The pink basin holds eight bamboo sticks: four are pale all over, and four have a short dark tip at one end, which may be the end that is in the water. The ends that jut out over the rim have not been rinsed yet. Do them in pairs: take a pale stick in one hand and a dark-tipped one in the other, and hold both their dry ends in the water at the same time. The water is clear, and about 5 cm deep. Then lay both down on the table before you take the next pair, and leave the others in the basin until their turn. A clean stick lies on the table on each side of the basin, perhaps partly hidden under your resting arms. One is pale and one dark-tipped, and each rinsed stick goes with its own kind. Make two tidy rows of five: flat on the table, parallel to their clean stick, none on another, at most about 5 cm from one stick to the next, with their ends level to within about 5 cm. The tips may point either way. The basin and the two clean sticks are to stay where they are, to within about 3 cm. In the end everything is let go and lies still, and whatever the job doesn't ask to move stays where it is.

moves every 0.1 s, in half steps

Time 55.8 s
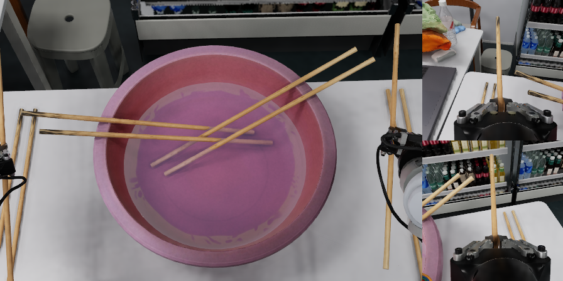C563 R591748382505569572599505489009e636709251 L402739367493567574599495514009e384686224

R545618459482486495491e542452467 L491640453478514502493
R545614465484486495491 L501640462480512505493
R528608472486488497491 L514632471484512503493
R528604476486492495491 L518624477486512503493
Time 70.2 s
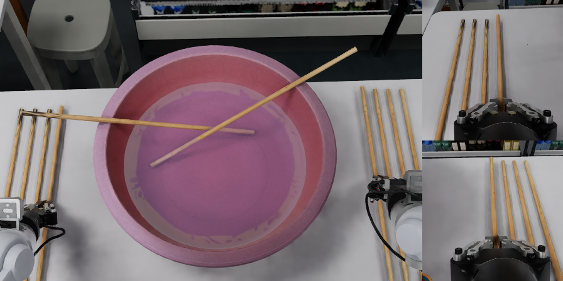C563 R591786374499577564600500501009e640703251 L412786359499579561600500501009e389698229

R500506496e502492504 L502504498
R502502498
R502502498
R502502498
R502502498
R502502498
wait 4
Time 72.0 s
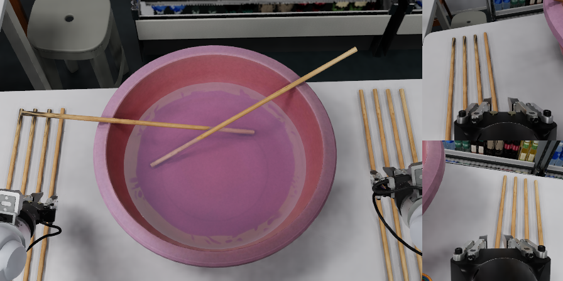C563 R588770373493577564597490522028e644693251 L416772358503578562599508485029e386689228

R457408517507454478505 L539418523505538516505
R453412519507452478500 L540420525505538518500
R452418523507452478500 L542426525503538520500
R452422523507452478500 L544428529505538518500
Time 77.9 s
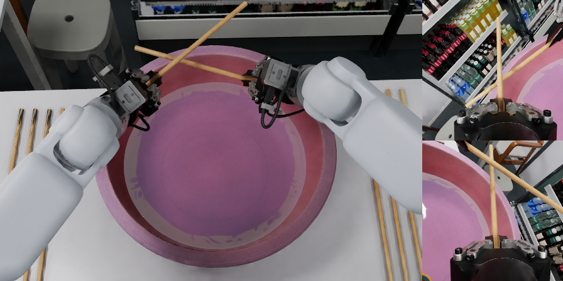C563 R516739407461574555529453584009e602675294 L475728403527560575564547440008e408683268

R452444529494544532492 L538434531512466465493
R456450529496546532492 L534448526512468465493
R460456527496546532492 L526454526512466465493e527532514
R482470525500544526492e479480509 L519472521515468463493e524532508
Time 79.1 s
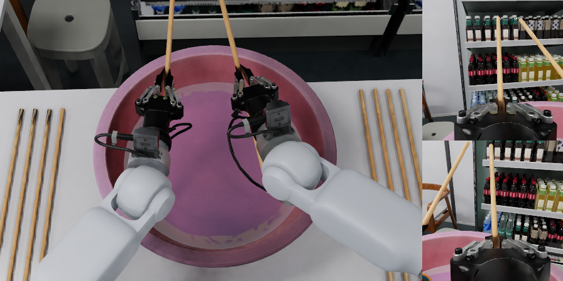C563 R513735412473534590596498529009e603699288 L478735411508519598600501491008e422715264

R505512488507504511492 L491520507504496494493
R502496498506502504492 L493498508
R500494500 L496494506
R500492504 L498486506
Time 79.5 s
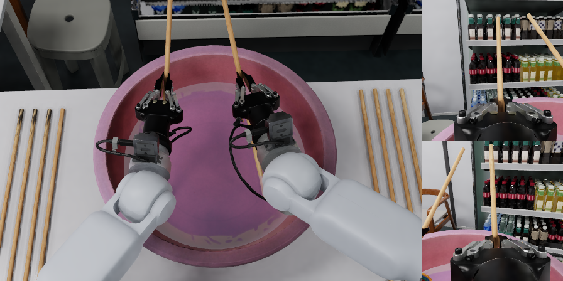C563 R514737411473531591596499528009e604702287 L477738412508518598600500492008e423716263

R500494504 L498486506
R500494504 L498486506
R498492502 L498486506
R498494502 L498488506
R498494502 L498492504
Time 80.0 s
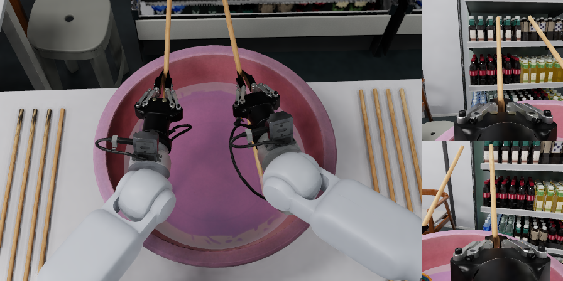C563 R514737411473531591596499528009e604701287 L477736412507517598600500493008e423716264

R498494502
hold
hold
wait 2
R512492499492504501492 L492492497492496499493
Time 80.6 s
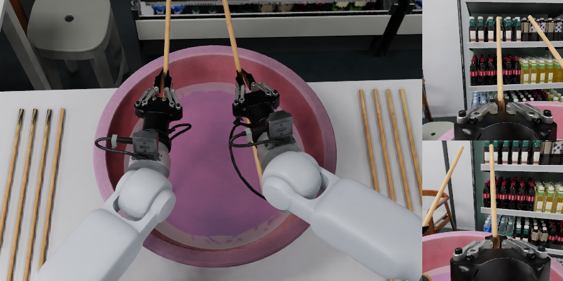C563 R514736411474532591596500528009e604701287 L477736412507519598600500493008e423715264

R522486500484508501492 L484484493482494497493
R538466501474514502492 L473464488474490494493
R548460497466516502492 L459456485466486494493
R567448495462518501492 L449450476460486493493
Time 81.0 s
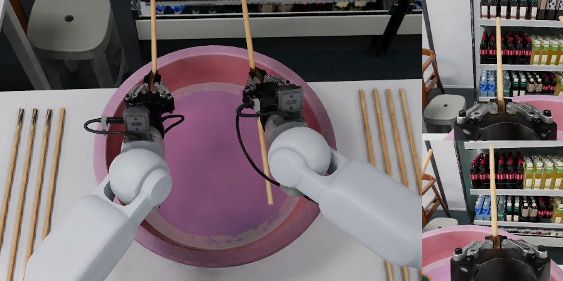C563 R522732410482552583598506517009e606696288 L470733409500541591600495502008e420711265

R581454490456520501492 L436450468456486493493
R602476475462518499492 L415476450462490495493
R617500464468514498492 L402502435470494496493
R622536450474508496492 L397538423476498500493e420464444
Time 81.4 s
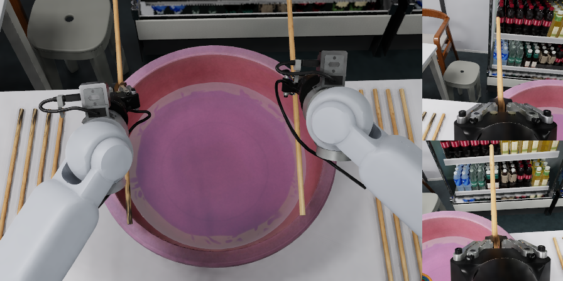C563 R543730403491573568600508504009e613689286 L454731397497564577599493510008e412705262

R610544447482504497492e577474455 L407552421482502503493e414458434
R604564439484502495492e580474447 L413566420486504505493
R600570439488500493492 L421574420488506503493
R589580436488498495492 L430588417488506503493
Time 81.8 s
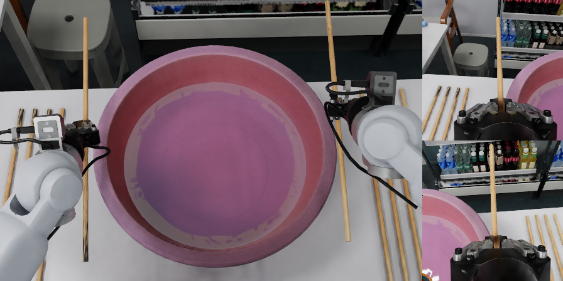C563 R564741392494579561600506502009e627686276 L436743382498571571600495508008e398699248

R585594432488498495492 L432594417488506505493e447466428
R571604433488500495492e548494449 L443602420488506505493e456464437
R563612432488500495492e537492458 L447606422488506505493
R548610439490498495492 L463606431490506503493
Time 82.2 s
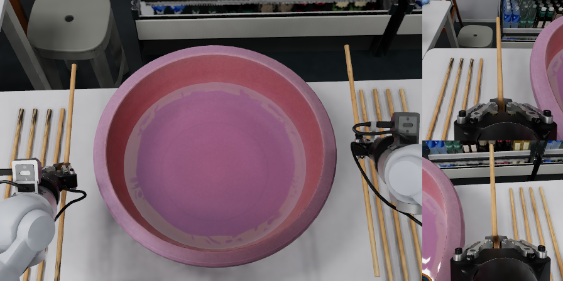C563 R577758381495583556600504502009e636685267 L426760369499575566600498504008e390695236

R544610447490500495492 L466606438492504503493
R527602458490500495492 L475596452494504502493
R520592469492500495492 L479588462494502502493
R509572483 L485568479e502502504
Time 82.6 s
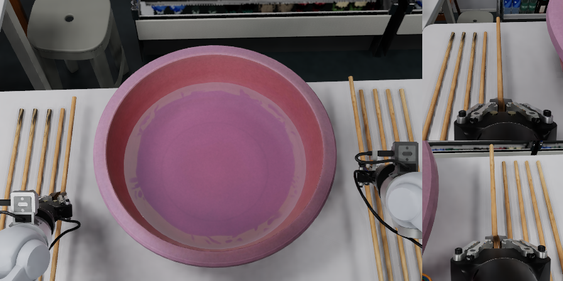C563 R583779374498585552600501502009e637689264 L421779360500577564600499502008e389696231

R503562488 L493556487e503500510
R502542494498502498492e491498513 L500536494
R503530492e493492514 L500524496496500502493
R502514496 L500512498
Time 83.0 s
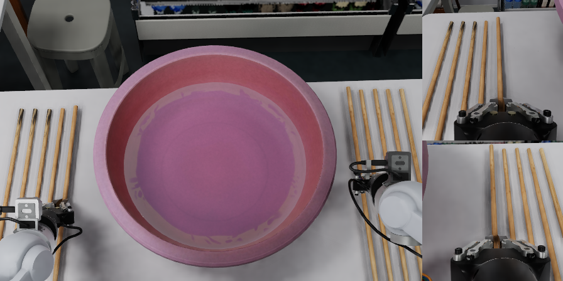C563 R583786373499586551600500502009e636690265 L421786359499578563600499502008e390697233

R502506498 L500508496
R500504498 L498504496
R500504498 L498504496
R500504496 L498504496
L498504496
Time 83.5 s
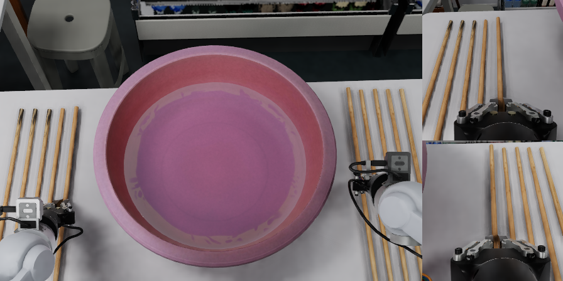C563 R583786373499586551600500502009e635690266 L421786359499578562600500502008e390697233

L498502498
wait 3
R502500500500500500518 L498500500500500500519
R502500500500500500518 L498500500500500500519
R502486494500500500514 L500488494500500500515
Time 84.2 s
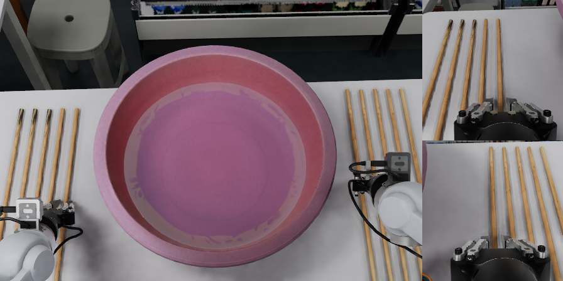C563 R583786373499586551600500502021e635690266 L421786359499578562600500502023e390697233

R501474490 L501474490
R501446486500500500507 L503446484502502500507
R499424480500500500507e523460482 L505424478502502500507
R500404478502498500519e528454474 L508406474502500498519
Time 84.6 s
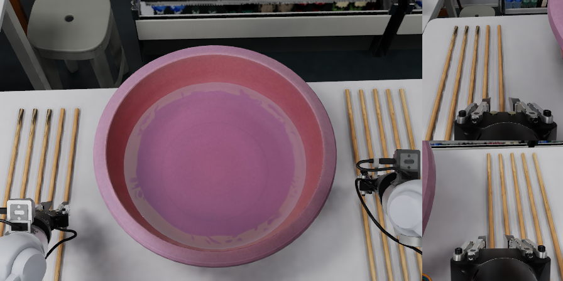C563 R585775368500587550600500501032e640685262 L420775354499579562600500502034e387691228

R498402470502498500516 L512398473502500498515
R498420476502498500524 L509416479502502500524
R495438486502498500517 L509438485502502500516
R496468494502500500510 L507470492502502500510e494478494
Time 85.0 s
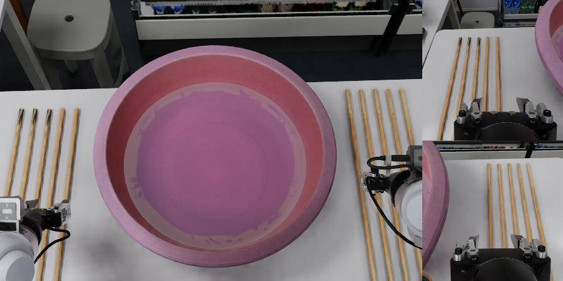C563 R585762364500587550600500501057e643679257 L421762350499579562600500502058e384686222

R498486502 L504488500e498486500
R498496502 L504500498
hold
hold
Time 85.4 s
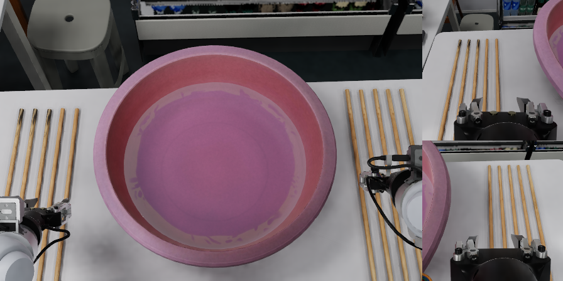C563 R584761364499586551600500501059e644679257 L421760350499578562600500501060e383684222

hold
hold
hold
hold
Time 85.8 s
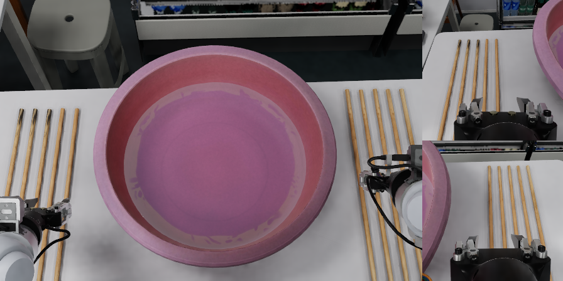C563 R584761364499586551600500501059e644679257 L422760350499578563600500501060e383684222

hold
hold
hold
hold
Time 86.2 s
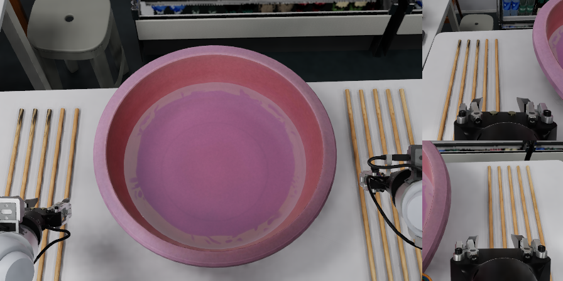C563 R584761364500586551600500501059e644679257 L422760350499578563600500501060e383684222

hold
hold
hold
hold
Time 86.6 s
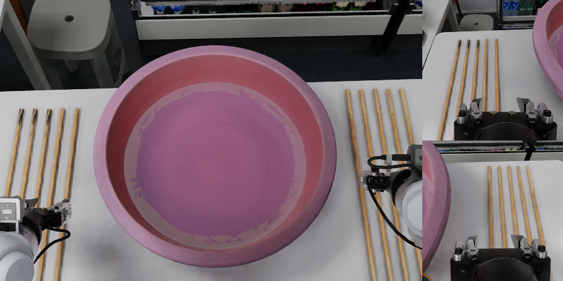C563 R584761364500586551600500501059e644679257 L422760350499578563600500501060e383684222

done
